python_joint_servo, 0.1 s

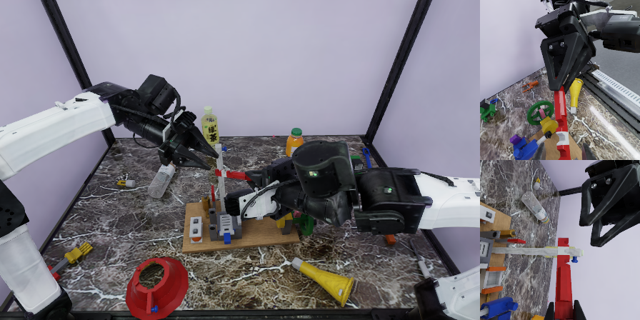R joints 77 76 64 -11 29 -68, 187 -27 298, 68 65 -34, 38 8 92, 14. L joints -34 100 99 -62 68 77, 226 62 313, -38 -87 -32, -85 46 -25, 30. Camera -171 -6 653, 76 1 -65, 0 -100 -1
right.servo_j([1.345, 1.319, 1.112, -0.195, 0.510, -1.182])
right.gripper.move(0.014)
left.servo_j([-0.588, 1.744, 1.733, -1.079, 1.191, 1.345])
left.gripper.move(0.030)

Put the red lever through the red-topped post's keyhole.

right.servo_j([1.345, 1.335, 1.082, -0.084, 0.515, -1.170])
right.gripper.move(0.001)
left.servo_j([-0.586, 1.744, 1.731, -1.080, 1.188, 1.342])
